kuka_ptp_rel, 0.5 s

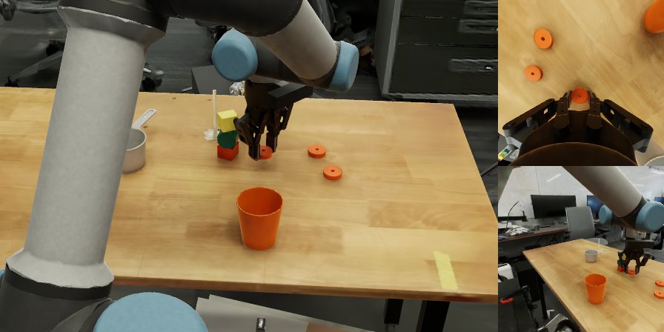R joints -196 -57 96 -128 -90 115, 646 -50 42, -1 1 -100, -75 66 2, 34. Camera -432 -143 757, 81 9 -58, 11 -99 0

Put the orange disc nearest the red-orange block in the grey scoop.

PTP_REL {A1 4.33, A2 -8.65, A3 2.60, A4 5.96, A5 -0.26, A6 11.70}
GRIP(0.0)
